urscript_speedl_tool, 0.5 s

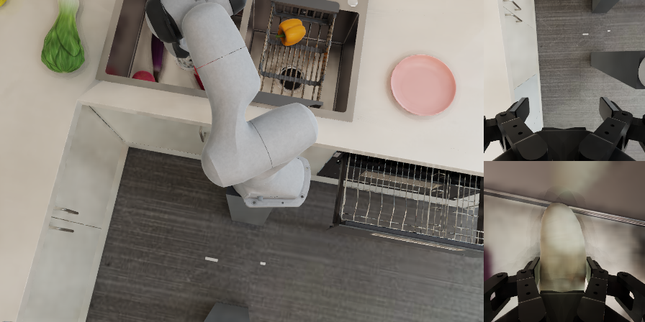R -165 1469 815, 3 97 22, 100 -4 2, 52. L -380 964 -183, 0 100 1, 98 1 -20, 85. Camera 1498, 0 98 22, 100 0 0

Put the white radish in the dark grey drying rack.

speedl(in_tool([-0.005, -0.001, -0.082, 0.00, 0.00, 0.00]), a=5) # right
rq_move(220) # right
speedl(in_tool([0.000, 0.000, 0.000, 0.00, 0.00, 0.00]), a=5) # left
rq_move(0) # left
